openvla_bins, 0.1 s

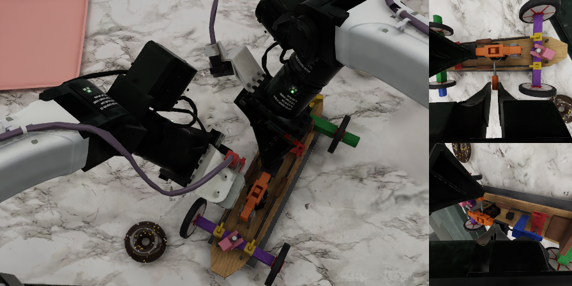R 75 19 619, -47 60 65, 40 -51 76, 0. L 10 46 619, 74 42 52, -45 89 -8, 10. Camera 697, -5 -41 -91

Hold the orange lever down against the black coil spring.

128 128 128 128 128 128 1 130 129 127 123 134 129 0
